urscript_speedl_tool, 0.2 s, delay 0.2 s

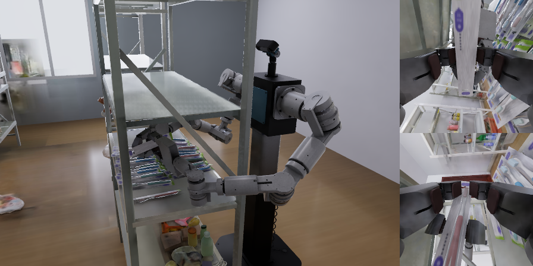R -315 578 1331, -44 4 -90, 9 100 0, 20. L -236 552 1377, -50 4 87, 19 98 7, 45. Camera 733, 0 34 94, 100 0 0

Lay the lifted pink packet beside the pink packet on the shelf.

speedl(in_tool([0.000, 0.012, 0.002, 0.00, 0.01, 0.01]), a=5) # right
rq_move(182) # right
speedl(in_tool([0.005, 0.002, 0.009, -0.01, 0.01, 0.01]), a=5) # left
rq_move(139) # left
